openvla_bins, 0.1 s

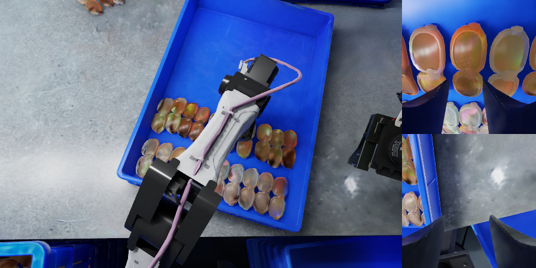R 333 57 544, 7 -5 100, 96 29 -5, 55. L 74 -1 711, 0 13 99, 96 28 -4, 43. Camera 706, 4 -33 -94

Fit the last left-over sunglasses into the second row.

128 128 128 128 128 128 164 125 124 113 130 128 128 120
